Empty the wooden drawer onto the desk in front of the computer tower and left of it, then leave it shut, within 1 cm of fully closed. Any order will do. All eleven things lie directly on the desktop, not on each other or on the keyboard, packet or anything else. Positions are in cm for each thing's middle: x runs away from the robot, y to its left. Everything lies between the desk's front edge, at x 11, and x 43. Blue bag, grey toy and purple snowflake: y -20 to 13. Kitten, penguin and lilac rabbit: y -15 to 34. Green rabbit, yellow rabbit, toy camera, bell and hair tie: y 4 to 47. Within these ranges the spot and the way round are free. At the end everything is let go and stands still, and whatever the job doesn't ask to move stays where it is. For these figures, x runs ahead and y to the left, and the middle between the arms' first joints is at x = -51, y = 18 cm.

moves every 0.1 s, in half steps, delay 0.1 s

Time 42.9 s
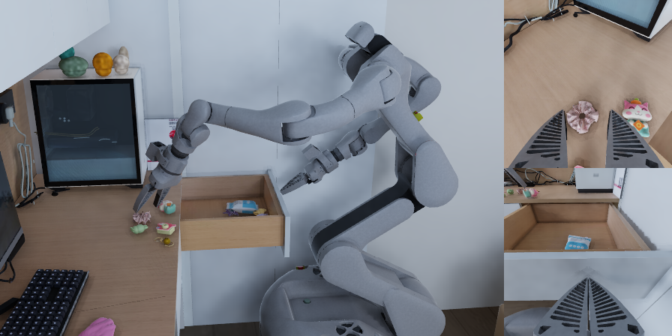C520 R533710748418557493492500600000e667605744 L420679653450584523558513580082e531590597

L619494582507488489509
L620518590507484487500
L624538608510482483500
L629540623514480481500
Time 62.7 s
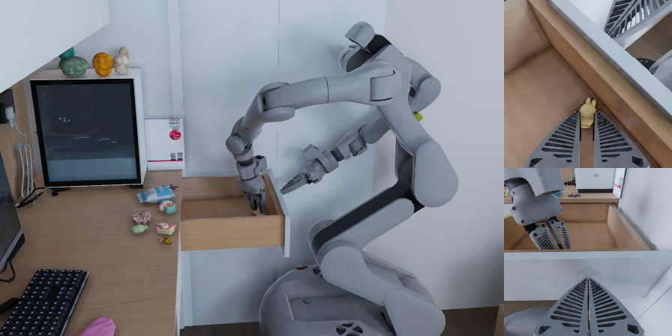C520 R533710748418557493492500600000e667605744 L511722727520594529582500442022e521583645

L500472498
L494442501
L492422501
L490414499
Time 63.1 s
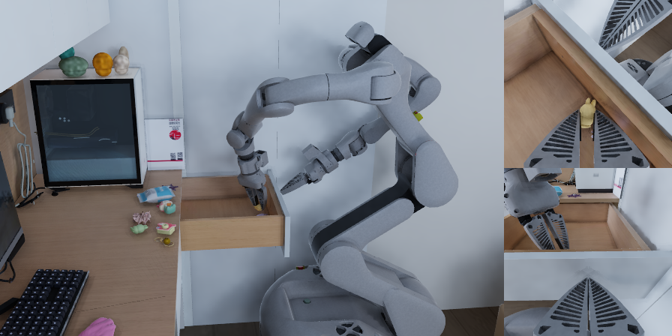C520 R533710748418557493492500600000e667605744 L511713727521593529582500442022e520577643

L490416499
L490448499
L492482499e499498486
L498496500e499508490
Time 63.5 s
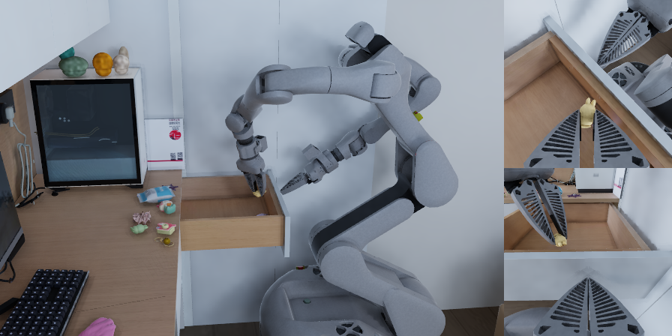C520 R533710748418557493492500600000e667605744 L510702727520594529582500442022e520570640

hold
hold
hold
hold
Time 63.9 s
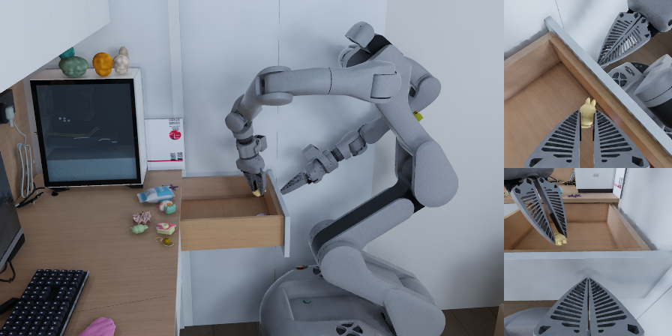C520 R533710748418557493492500600000e667605744 L510702727520594529582500442022e520571639

hold
hold
hold
L479482484
L459464468
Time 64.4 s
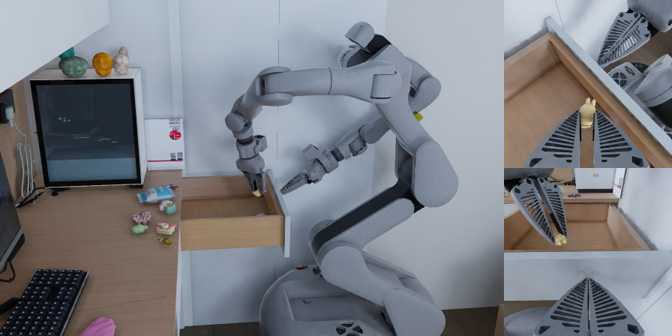C520 R533710748418557493492500600000e667605744 L510701726521594528582499442022e520570638

L421454446498492502490
L398452430496482504490
L389454419491472507490
L392460413489464507490
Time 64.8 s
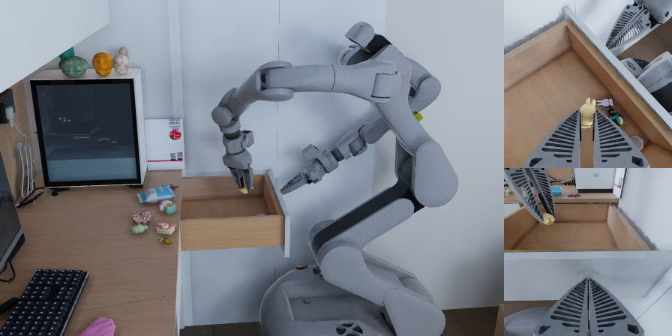C520 R533710748418557493492500600000e667605744 L495694715517595527586499449022e521566633

L393464405487456509490e507482452
L395466401487454509490e507488452
L403474398489450509490
L405476396491448511490
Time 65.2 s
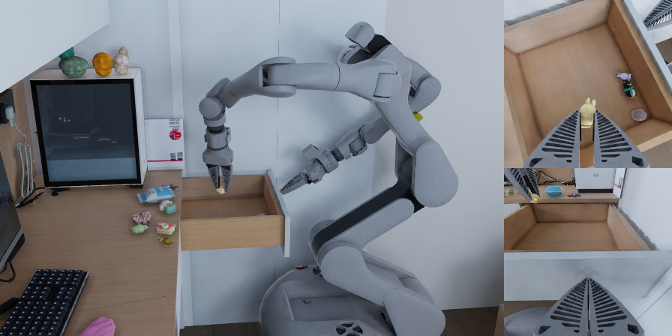C520 R533710748418557493492500600000e667605744 L472687694502598522598502481022e523561623

L406472394493446513490
L410474393495446514490
L414478389497446514490
L415480385499444514490
